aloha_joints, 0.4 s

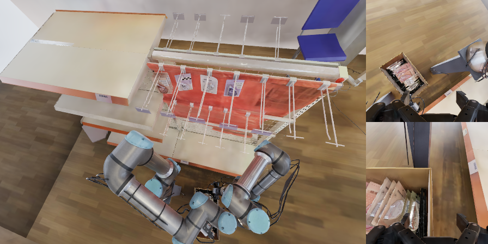R joints 62 12 121 -22 63 -131, 95 -62 159, -6 55 -83, 99 14 2, 88. L joints -23 -101 122 -95 -100 -82, -41 -19 727, -6 31 -95, 50 83 24, 87. Camera 71 1 1763, 36 21 -91, 25 -96 -12
[-0.397, -1.770, 2.124, -1.657, -1.748, -1.424, 1.00, 1.085, 0.211, 2.104, -0.387, 1.098, -2.290, 1.00]

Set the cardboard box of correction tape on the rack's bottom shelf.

[-0.528, -1.394, 2.066, -2.032, -1.711, -1.346, 1.00, 1.085, 0.211, 2.104, -0.387, 1.098, -2.290, 1.00]
